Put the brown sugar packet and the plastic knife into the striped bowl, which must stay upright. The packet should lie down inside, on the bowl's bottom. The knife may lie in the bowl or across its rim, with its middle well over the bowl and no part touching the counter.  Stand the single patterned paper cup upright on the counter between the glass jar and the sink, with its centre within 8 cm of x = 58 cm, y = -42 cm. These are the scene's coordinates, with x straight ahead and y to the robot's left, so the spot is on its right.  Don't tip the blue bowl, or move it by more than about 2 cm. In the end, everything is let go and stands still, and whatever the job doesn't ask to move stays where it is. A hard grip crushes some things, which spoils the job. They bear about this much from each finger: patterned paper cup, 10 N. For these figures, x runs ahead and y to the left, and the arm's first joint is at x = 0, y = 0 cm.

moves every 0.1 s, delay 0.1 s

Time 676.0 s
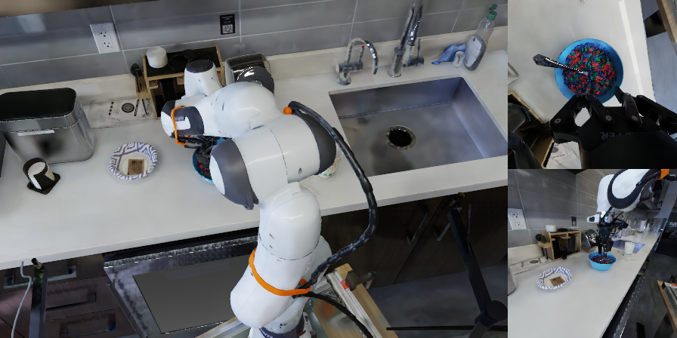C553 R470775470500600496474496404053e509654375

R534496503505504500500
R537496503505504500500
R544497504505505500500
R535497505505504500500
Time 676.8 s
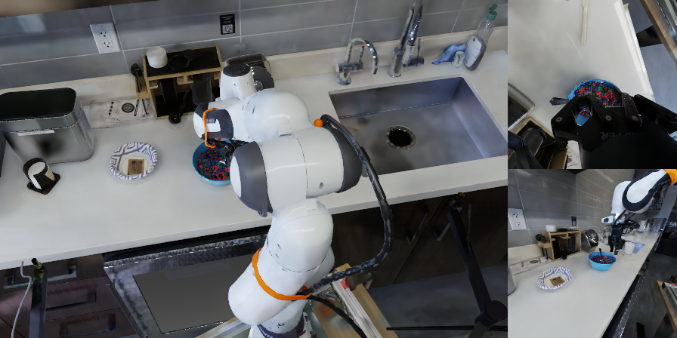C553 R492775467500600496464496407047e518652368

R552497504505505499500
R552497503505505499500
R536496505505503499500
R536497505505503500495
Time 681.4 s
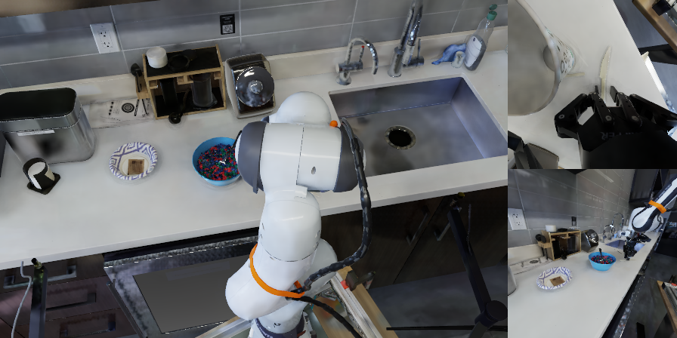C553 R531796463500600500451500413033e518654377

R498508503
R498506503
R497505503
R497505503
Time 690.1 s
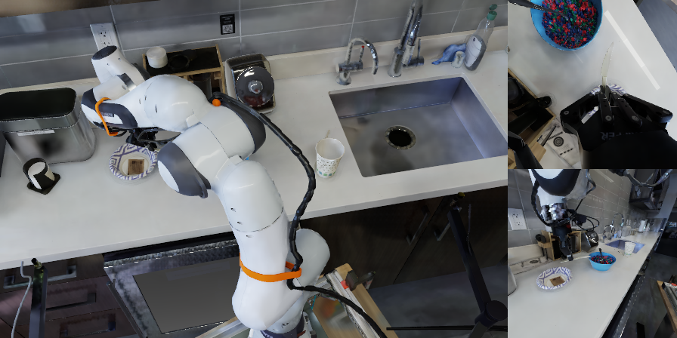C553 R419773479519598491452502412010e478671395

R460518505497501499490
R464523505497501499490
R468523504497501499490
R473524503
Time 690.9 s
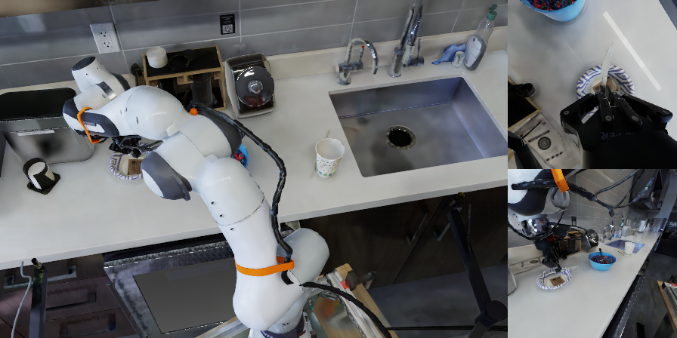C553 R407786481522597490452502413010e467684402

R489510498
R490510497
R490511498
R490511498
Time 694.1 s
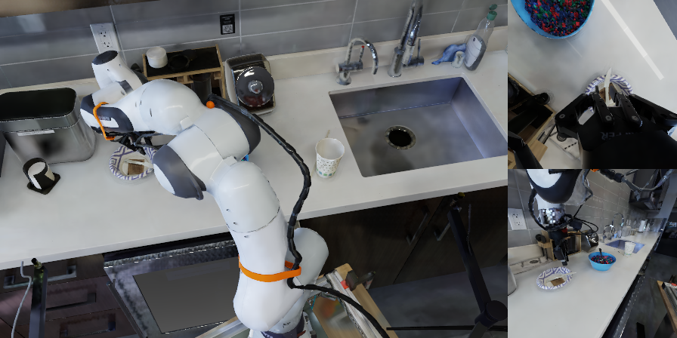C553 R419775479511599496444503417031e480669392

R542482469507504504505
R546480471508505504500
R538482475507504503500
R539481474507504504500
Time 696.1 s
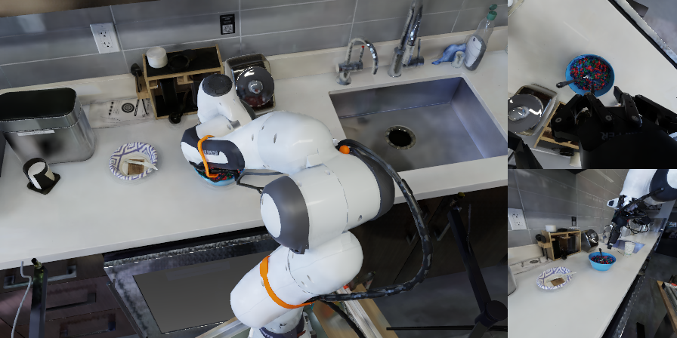C553 R473760464489596524425508434050e530653352

R540496485508503504509
R546497486509503505506
R536497487508502504500
R537497486509501504505
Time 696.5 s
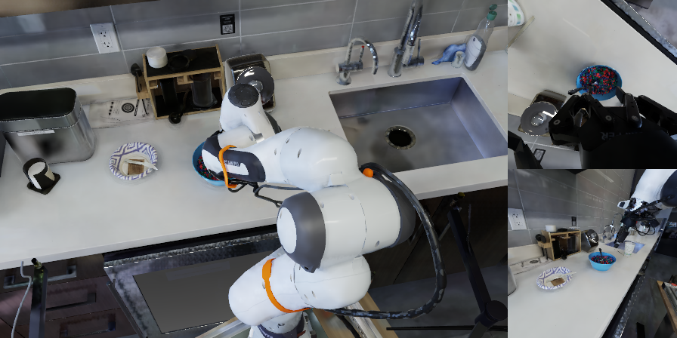C553 R485760462486594530421507439058e536655343

R539496486509501504505
R545497486510502504500
R536497488509501503500
R536497488509501503500
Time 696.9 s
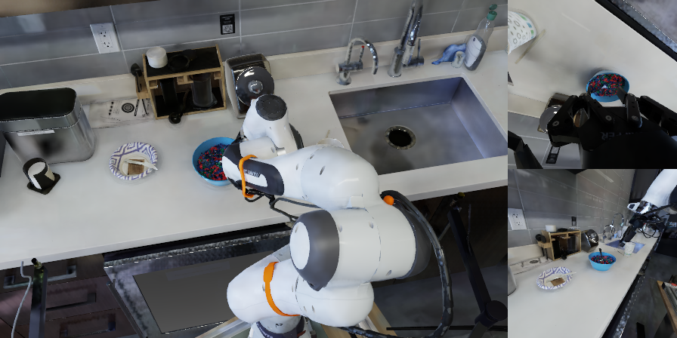C553 R497760461482591537418507443063e540659334

R537498489509501503500
R543499490510502503500
R533499491508501502500
R534499491509501502508
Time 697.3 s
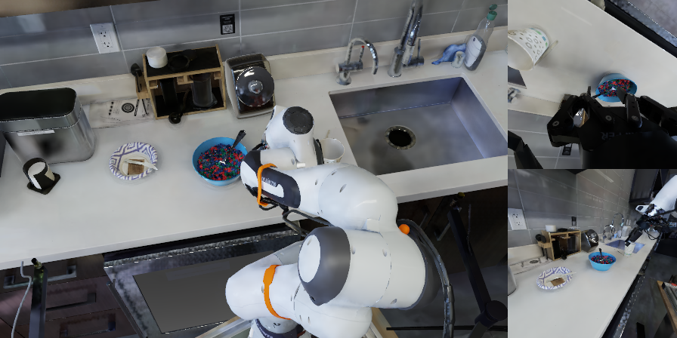C553 R509761460480588543415506447063e543662327

R535499492509501503508
R542501493510502504506e511521470
R532500493508501502500
R531500495509501502505
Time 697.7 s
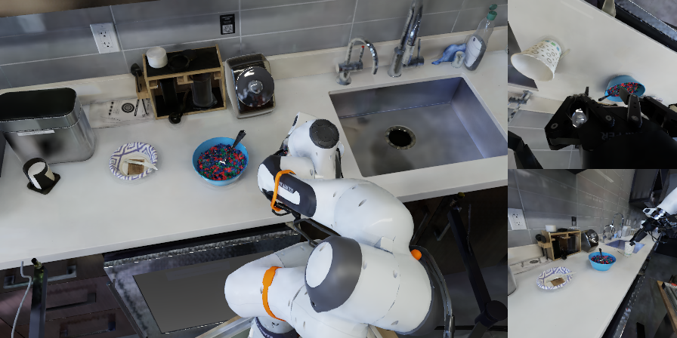C553 R521762459477584549413505451071e545666322

R532500497510502503505
R539502498510503503500
R530501497508501502500
R531501498508501502500e513517484
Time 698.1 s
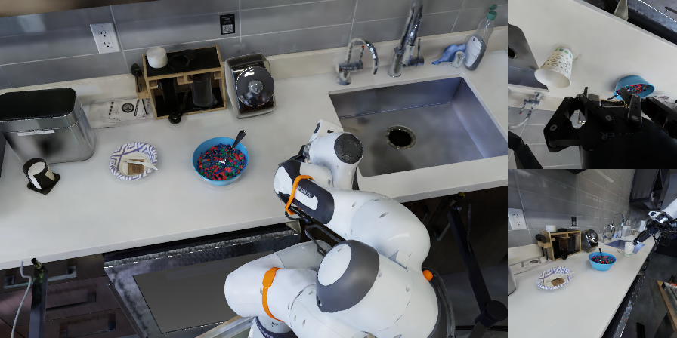C553 R532764459476580555410503456076e549669319

R533500500509501502500
R540501503510502503500
R528498504509501502500
R528497506509501502509
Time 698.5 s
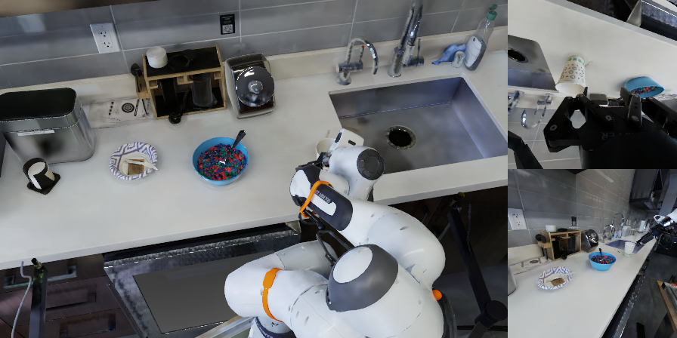C553 R544767458475575561408502461076e552672317

R528496507509500502509
R530497508509500502506
R528496508508500502500
R517493507507499501500
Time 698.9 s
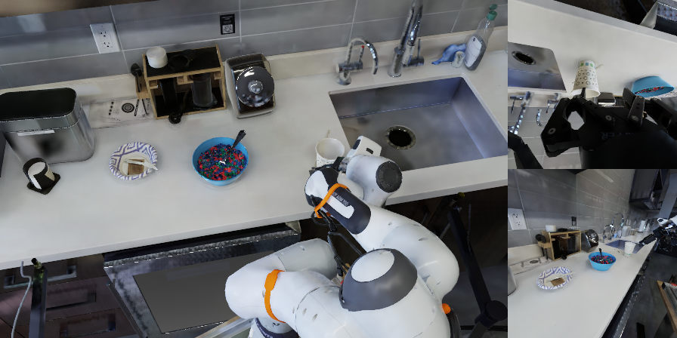C553 R554769459475571565407500464085e557676316

R512492507507499501500e516522490
R510492507507499501500
R510493507506499501500
R509491507506499500500
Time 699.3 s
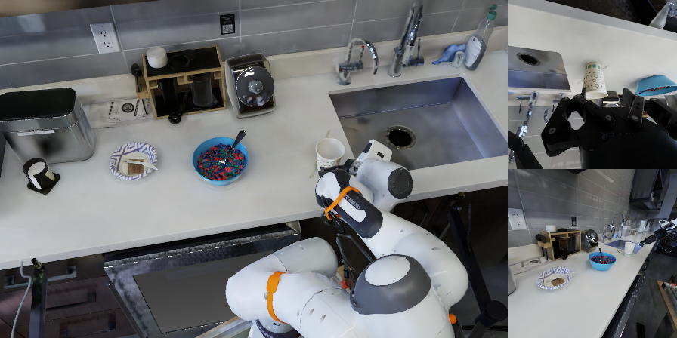C553 R559770460474569568406498466084e560680315

R507491507506498500500
R507491506506498499500
R507492506506498499500
R507492506506498499500
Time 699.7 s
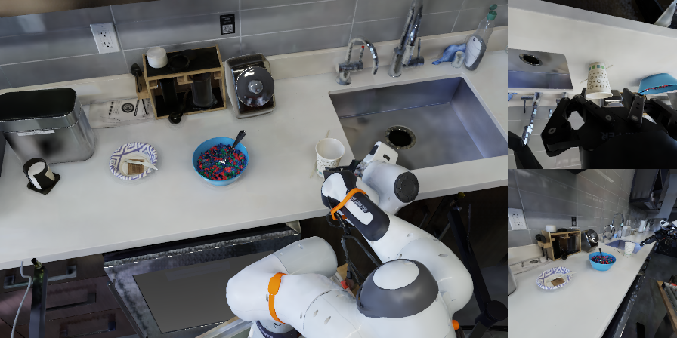C553 R562770460474567569406498467084e563682314

R504491506505498499500
R501490506505498499500
R499490505505498498500e506513492
R498490505504497498500
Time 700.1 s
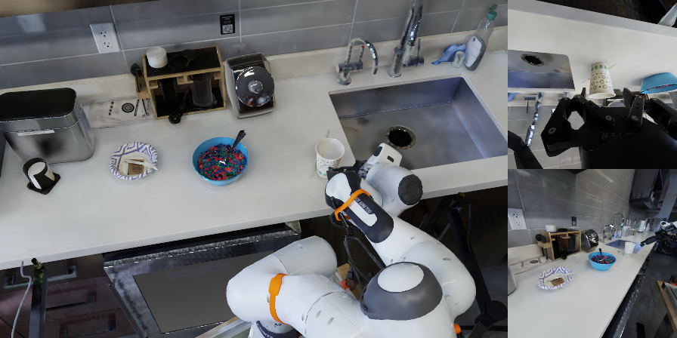C553 R563770460474566570405498467084e564684313

R497490505504498498500
R497490505504498499500
R497491505503499500500
R498494503
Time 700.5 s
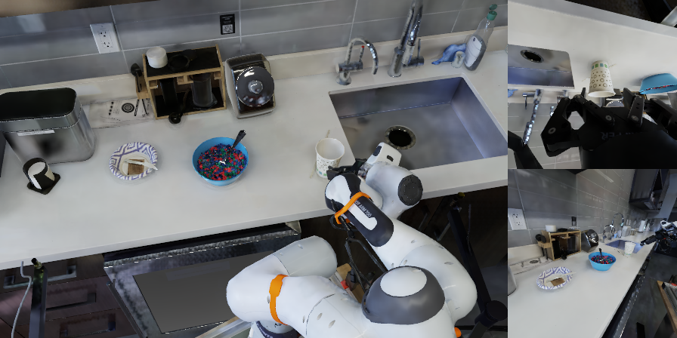C553 R563769461474565572406500466084e564686312

R499497502
hold
hold
hold
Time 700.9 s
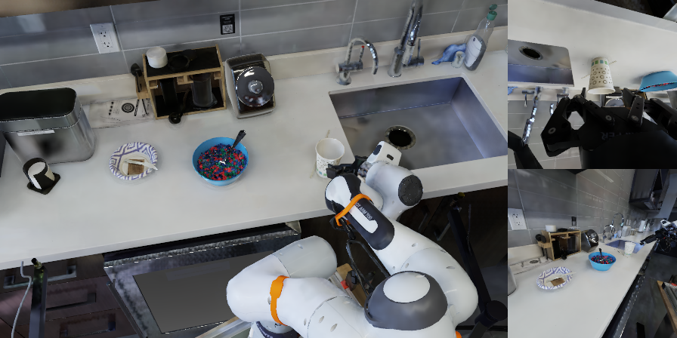C553 R563768462473564573406500466084e565687312

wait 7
R497509507499500499494
R493516515499500499494
R490523524499500499505
R490524528499500499510
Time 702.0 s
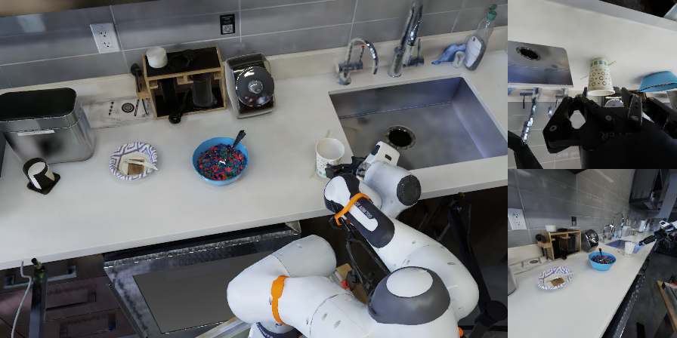C553 R560771464472563572406499465081e568686317

R493520524499501498507
R497517520
R501514516500502498500
R503513513500502498500
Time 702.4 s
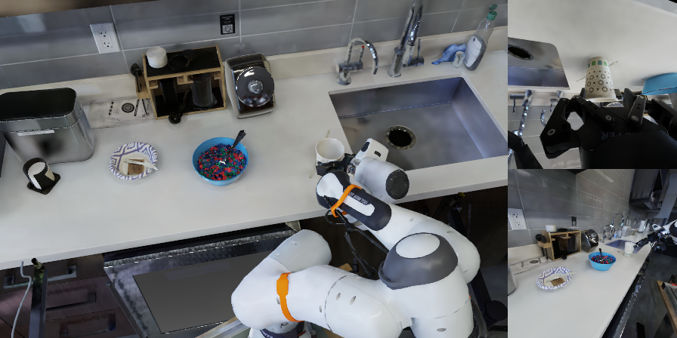C553 R556777471471564571407499464088e574684329

R503510511
R503507509
R503506508501503499500
R503505507500503499500
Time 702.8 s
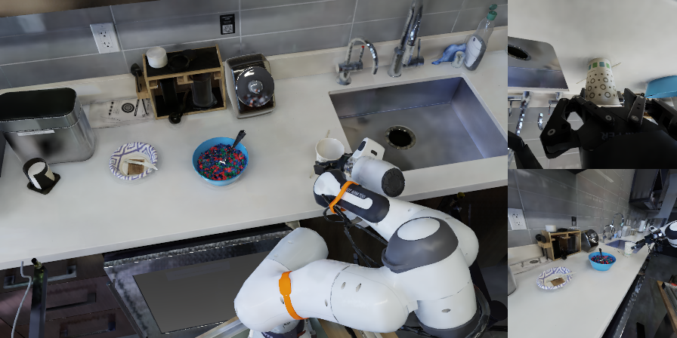C553 R556780474471564571407499463088e576684335

R503506507500503499500
R503505508
R503504507
R504502505
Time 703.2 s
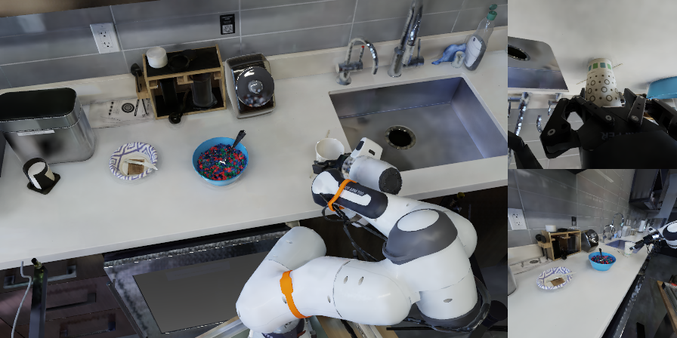C553 R555781476471564571407499463088e577684339

R505501502
R506500501
R506500500
R505499500
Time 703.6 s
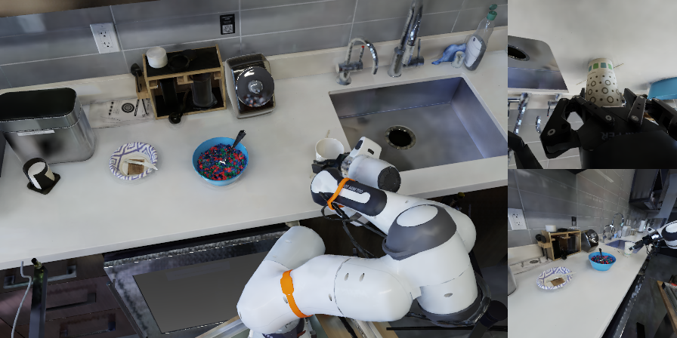C553 R555782477472564571407499464088e577683340

R503500500
hold
hold
R499501498
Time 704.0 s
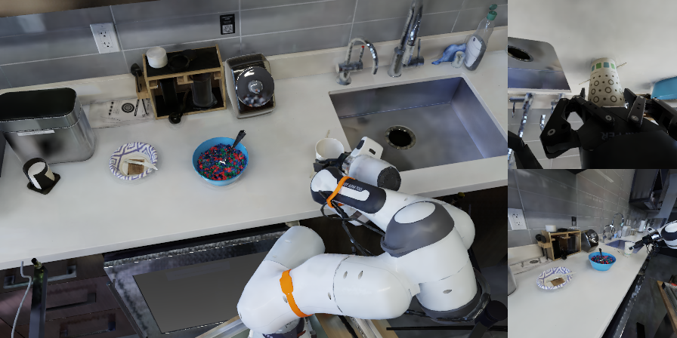C553 R557782477474565572406500466088e577682341

R499500498
hold
hold
hold
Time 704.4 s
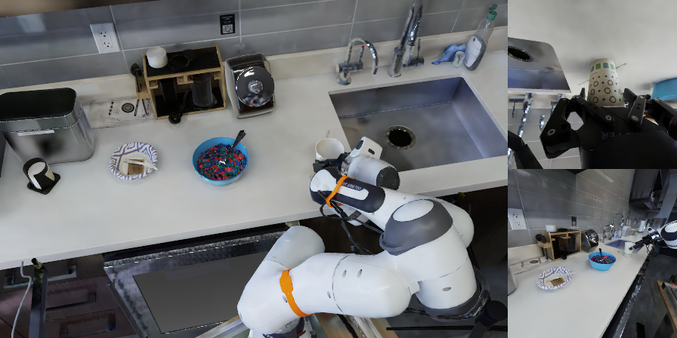C553 R556782477474565572406500466088e577682342

hold
R500499499501500500492
R500499499501500500492
R500499499501500501495
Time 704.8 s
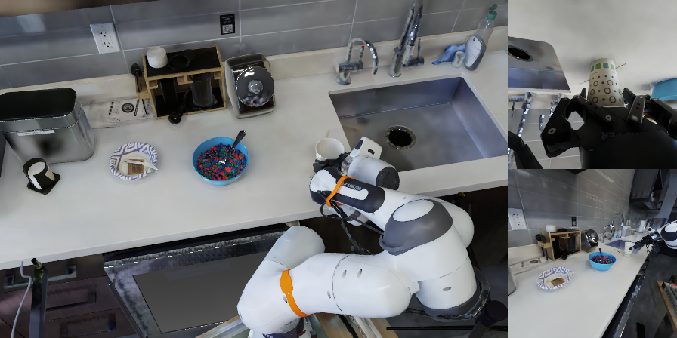C553 R556782477474565572406500466079e577682342

hold
R500495500
R499491501
R498486501
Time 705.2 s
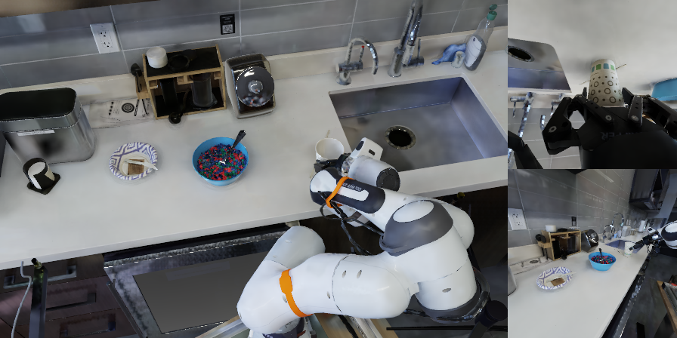C553 R557782476475564572406501466080e576682341

R497483501
R497476501
R496471500
R496465500498499502500
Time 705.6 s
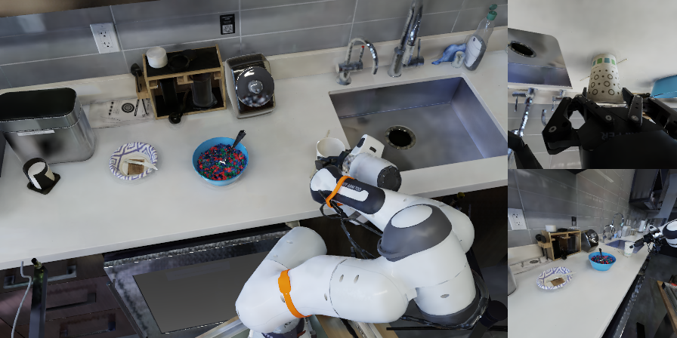C553 R557776477475563573406503466080e574680337

R496463499498500502500
R496473499497500503500
R496485498497500503500
R495495499497500504500
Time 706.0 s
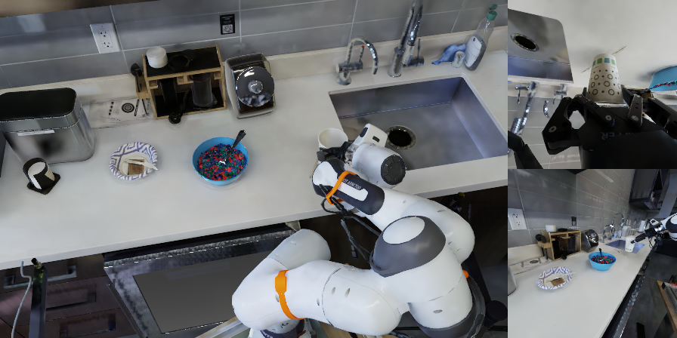C553 R558767477476564573406504466080e571679332

R494498500498500504500
R493499500498499504500
R494499500498499503500
R495498501498500503500
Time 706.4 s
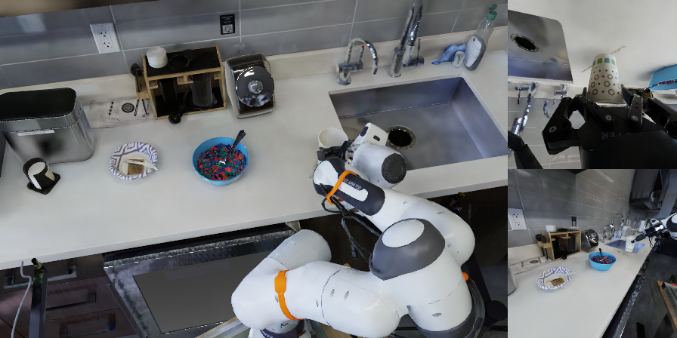C553 R557767476474564572406502466080e570679331

R498497501
R501498501
R503499501
R503500500
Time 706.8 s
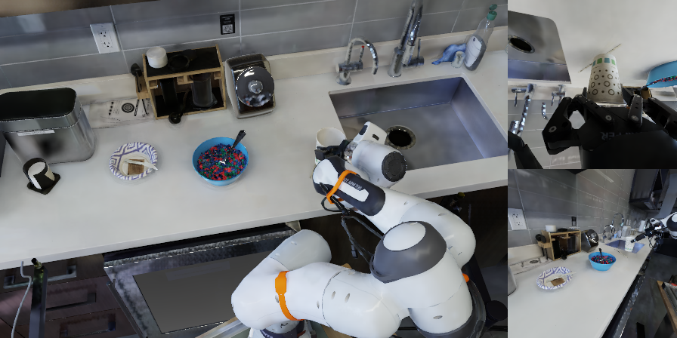C553 R556766477473564572406499466080e571679330

R502500500
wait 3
R498501512500498499500
R495501524
R491502538500496499500
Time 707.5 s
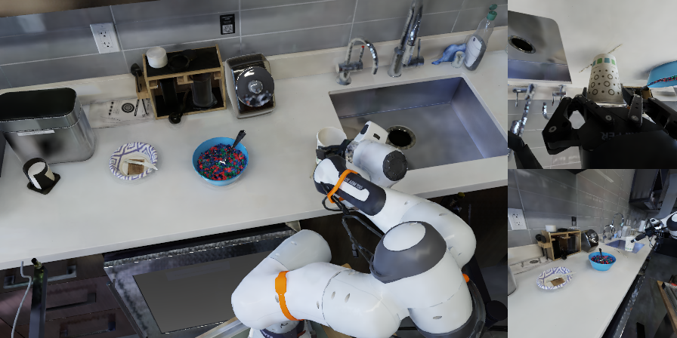C553 R556765478473564572406500465080e572680333

R489504548500495500500
R491506550500496499500
R492506552499496499500
R494506552499497498500
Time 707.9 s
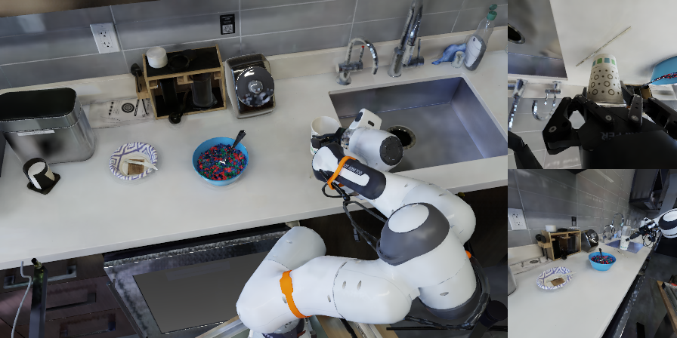C553 R552765490468563571408499460080e576681344

R495506551499497498500
R495506552499497498500
R495506552499496498500
R495505552499496498500
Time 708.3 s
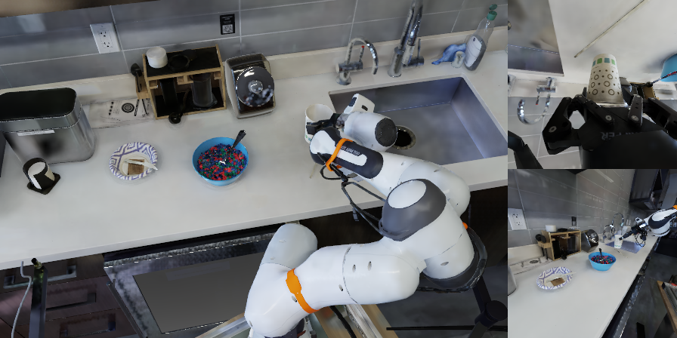C553 R549766504465564569410498456080e579683358

R494505553500496498500
R493504555500496498500
R492504554501496499500
R492507554501496499500
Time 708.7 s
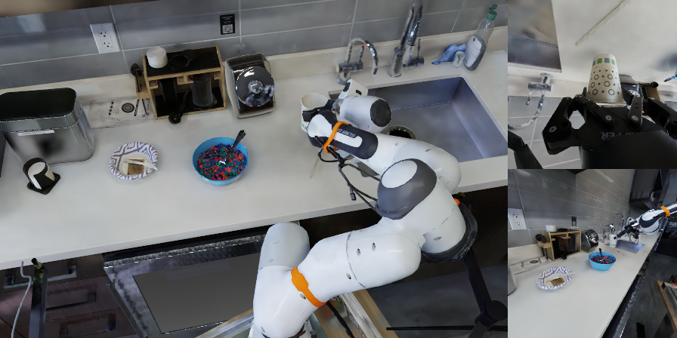C553 R546767518464565567412499453080e579685371

R493510552501496500500
R495511541502497500500
R497517530
R500521520
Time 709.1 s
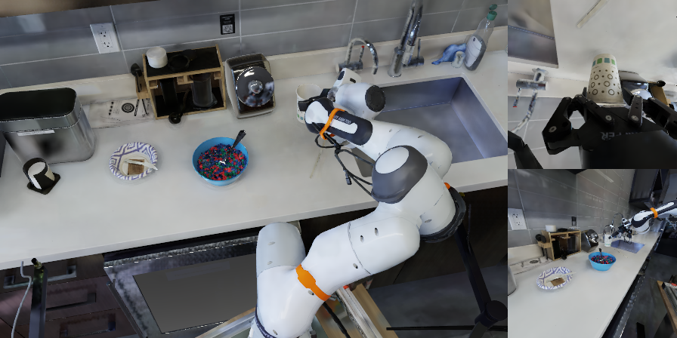C553 R543769529461565565413498451080e579690381

R501523514502499498500
R502521512503499498500
R501516511504499497500
R501512511505499497500
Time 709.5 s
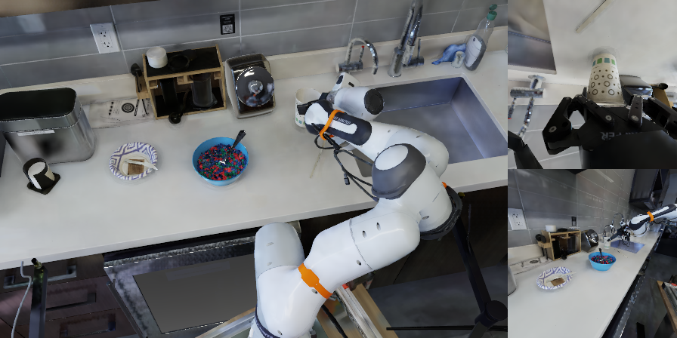C553 R543777529460566564413495450080e580693385

R501506511505499497500
R501505511505499497500
R502505511505500496500
R502507511505500496500
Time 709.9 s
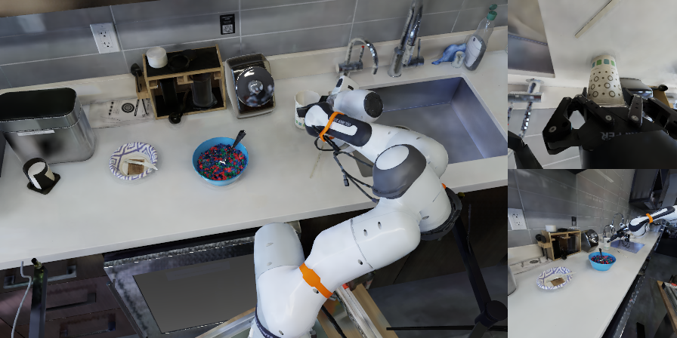C553 R543779529459566563414495450080e581695386

R502508511505500496500
R501505511505499496500
R502502511506499496500
R502500511506499496500
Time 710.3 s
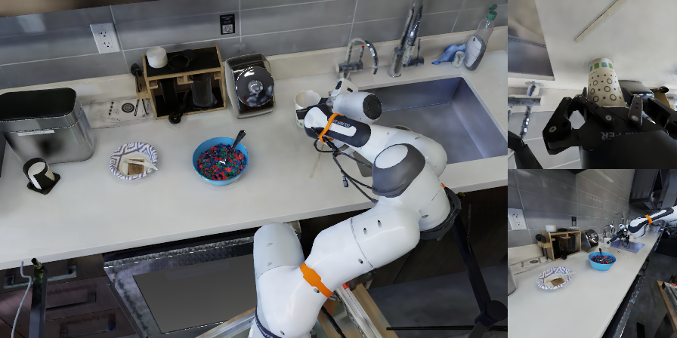C553 R543781529459566563414495450080e581696386

R503499511506500496500
R502499511506500496500
R502499511505500496500
R501500509504500497500
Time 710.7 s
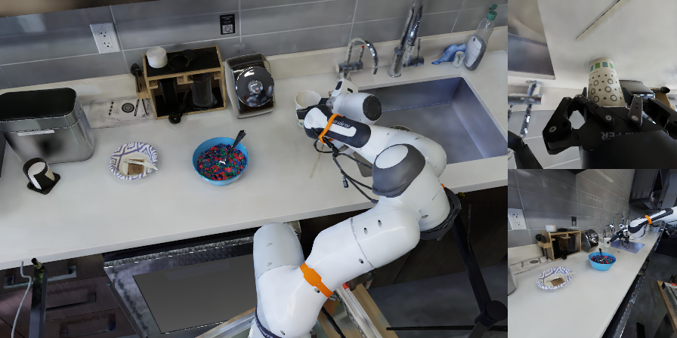C553 R544781530460565565413497450080e581696387

R501499506503500498500
R501499503
hold
hold
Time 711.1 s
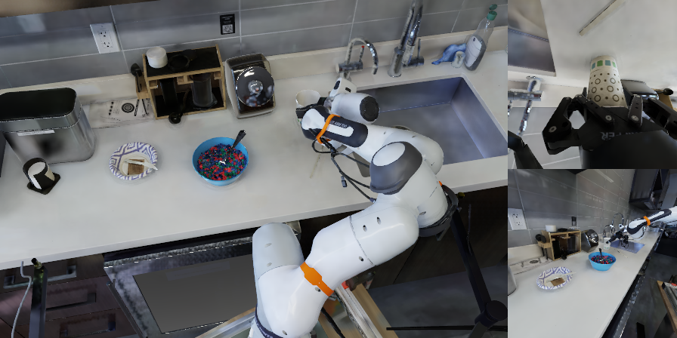C553 R543781532462564566414500450080e580697389

hold
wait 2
R500500499500500500507
R500500499500500500507
R500500499500500500505
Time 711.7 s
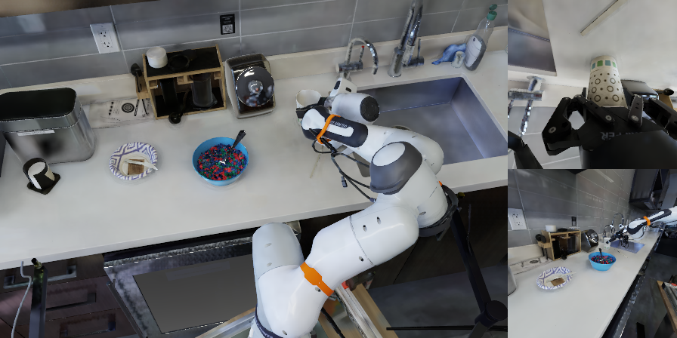C553 R544781532462564566413500450088e580697389

hold
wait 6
R504493492
R508486485
R512478477
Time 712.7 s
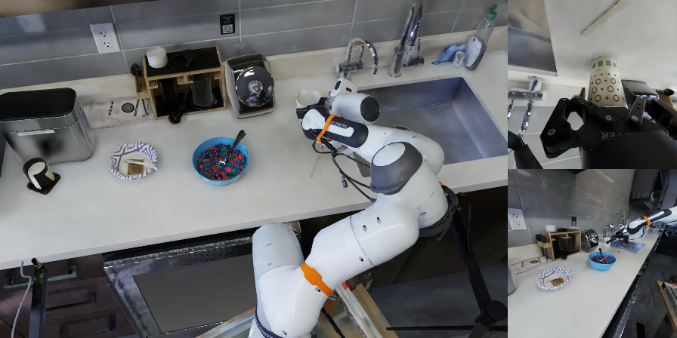C553 R545781532462564567413501450088e581696386

R512473471
R512469466
R512466462496498499500
R511465462496497499500
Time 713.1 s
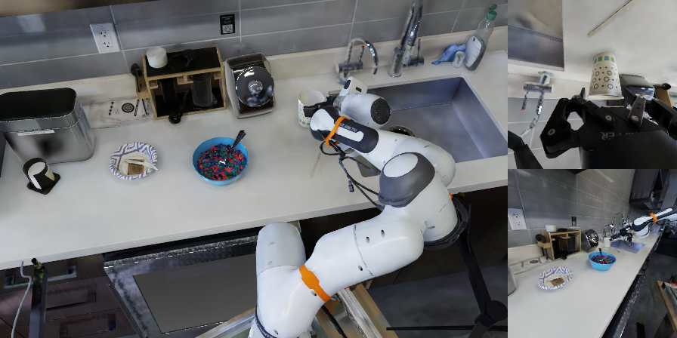C553 R550771526462561570412500452088e583694377

R510466462495497498500
R504479471495498498500
R497492479495498498500
R492502486495498498500
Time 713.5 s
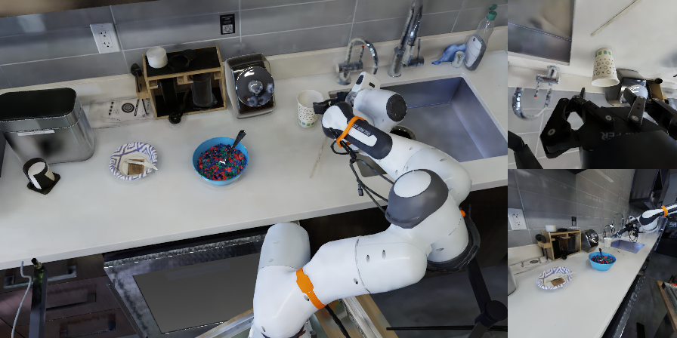C553 R556761519462561570413501451088e584691367

R490506491495498499500
R491505493495498499500
R493505493495498499500
R495503494496499499500
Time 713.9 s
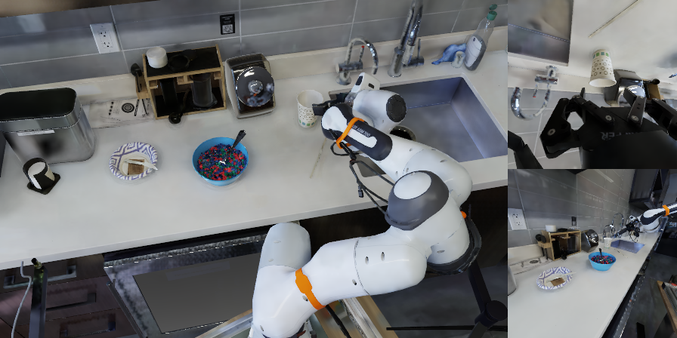C553 R554762517461562568413501450088e583690366

R497502496497500499500
R499501497
hold
hold
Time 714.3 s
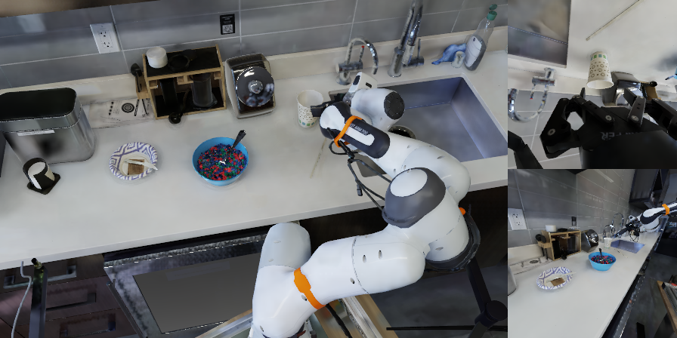C553 R553762516462564566414501449088e582688366

hold
hold
hold
hold
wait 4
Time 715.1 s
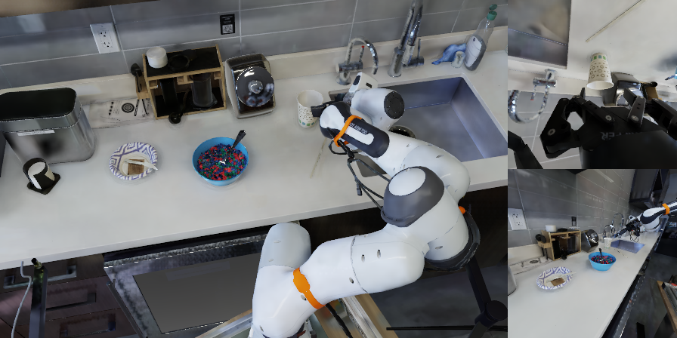C553 R553762516462565566413500450088e582687366

hold
hold
hold
hold
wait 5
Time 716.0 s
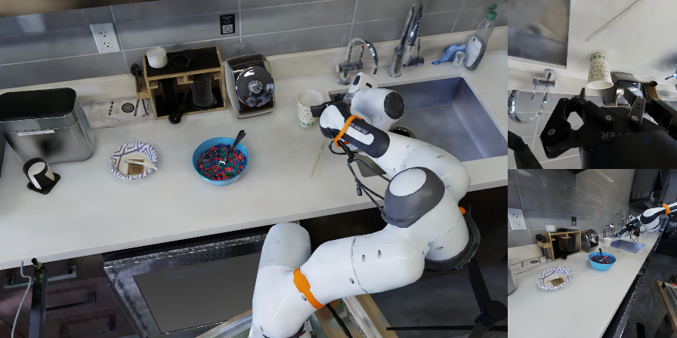C553 R553762516462564566413500450088e582687366

done
